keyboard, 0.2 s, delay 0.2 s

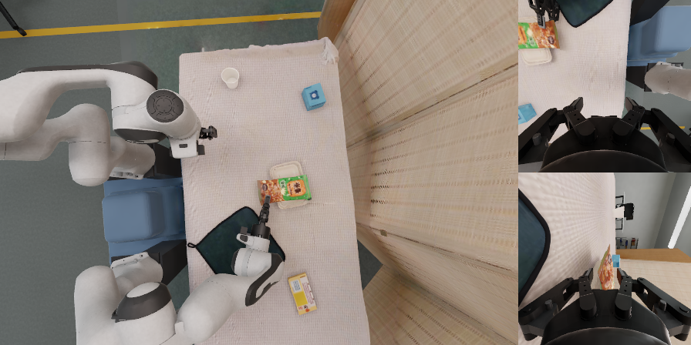R 39 1073 -42, 21 25 94, 6 -97 25, 48. L -203 843 173, -4 100 0, -100 -4 -8, 85. Camera 1140, 1 100 7, 100 -1 0

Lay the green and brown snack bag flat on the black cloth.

R> d2 w8
